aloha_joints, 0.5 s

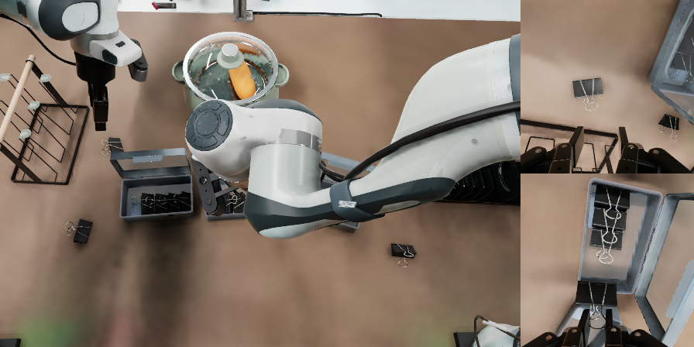R joints 39 27 25 -108 -34 119 -23, 333 -49 124, 20 -27 -94, 95 28 12, 20. L joints -6 30 -21 -102 13 106 39, 501 328 124, -34 20 -92, -90 -35 26, 41. Camera -8 2 863, 45 -4 -89, -2 -100 4
[-0.097, 0.516, -0.375, -1.779, 0.229, 1.852, 0.677, 0.47, 0.686, 0.476, 0.437, -1.889, -0.592, 2.073, -0.397, 0.22]

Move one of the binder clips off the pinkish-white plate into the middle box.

[-0.099, 0.561, -0.359, -1.723, 0.237, 1.803, 0.683, 0.47, 0.688, 0.474, 0.435, -1.891, -0.594, 2.073, -0.395, 0.00]
